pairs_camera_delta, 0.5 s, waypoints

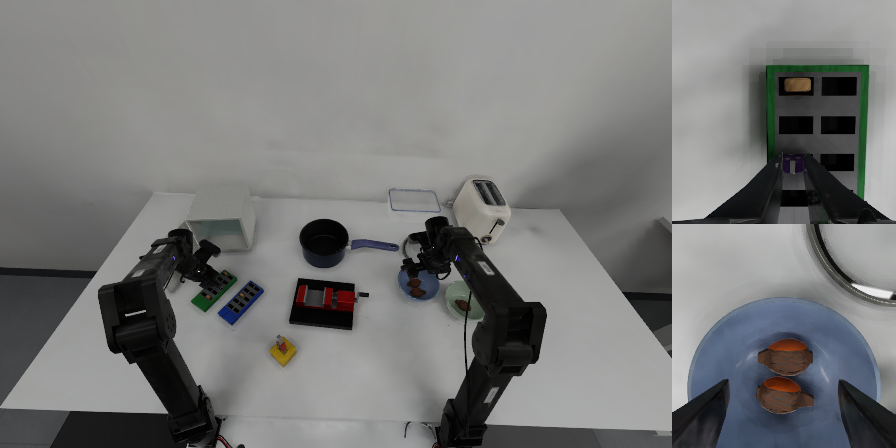R 265 154 870, -8 48 87, 98 -13 16, 62. L -398 187 891, 11 50 86, 85 40 -34, 13. Camera 824, 3 -68 -73

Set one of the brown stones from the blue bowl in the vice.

R: position x=+0 y=+0 z=+0 rotation rx=+0.4 ry=+0.2 rz=+0.3 grip=-1 | L: position x=+27 y=-45 z=-31 rotation rx=-0.1 ry=+0.1 rz=-0.2 grip=-6
